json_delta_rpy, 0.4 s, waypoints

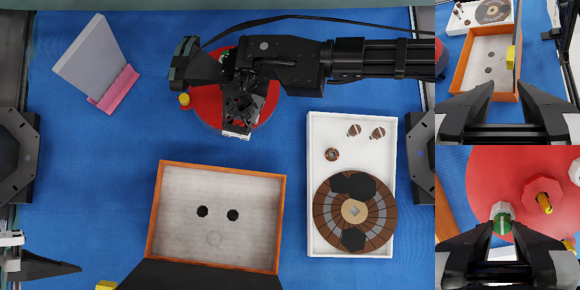R 77 -42 117, -1 -1 -100, 97 -24 0, 19. L -212 198 245, 10 -87 -48, -97 1 -23, 27. Camera -141 -7 792, 21 2 -98, 1 -100 -2

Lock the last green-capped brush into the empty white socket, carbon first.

{"right": {"position": {"x": -0.4, "y": 1.6, "z": -2.9}, "rotation": {"roll": 0.1, "pitch": 0.0, "yaw": 29.9}, "grip": 0.00}, "left": {"rotation": {"roll": 0.0, "pitch": -0.1, "yaw": 0.0}, "grip": 0.41}}
